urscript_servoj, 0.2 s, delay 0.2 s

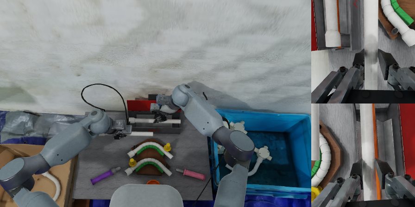R joints 10 69 -55 53 20 -23 -64, 604 -29 274, 0 41 -91, 100 0 0, 22. L joints 5 -42 41 -95 -2 36 57, 518 120 293, 23 -30 -93, -97 2 -24, 22. Camera -16 -6 1555, 49 -2 -87, 0 -100 2
servoj([0.1717, 1.2002, -0.9610, 0.9332, 0.3463, -0.4068, -1.1215]) # right
rq_move(201) # right
servoj([0.0839, -0.7385, 0.7224, -1.6567, -0.0423, 0.6282, 0.9949]) # left
rq_move(201) # left

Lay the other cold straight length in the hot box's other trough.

servoj([0.1237, 1.2332, -0.9698, 0.8600, 0.3385, -0.3490, -1.0865]) # right
rq_move(255) # right
rq_move(255) # left
